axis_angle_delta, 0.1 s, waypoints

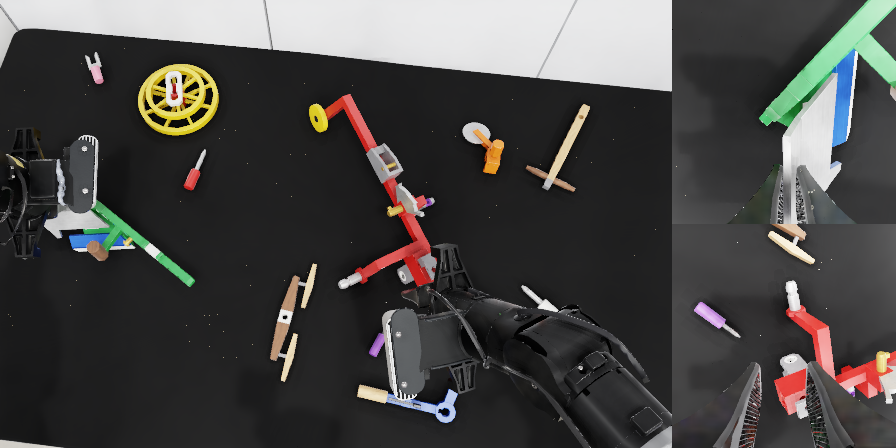R 272 -79 138, 35 42 -84, 86 22 46, 23. L 373 361 94, 24 4 -97, -96 -15 -24, 5. Camera 103 -8 800, 36 3 -93, 9 -100 0

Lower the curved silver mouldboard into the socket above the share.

right position: 0.0 0.0 0.0; rotation: -0.61 0.28 -0.74 0.6
left position: 0.1 0.0 -0.4; rotation: 0.56 -0.81 -0.16 0.5; gripper: 0.0
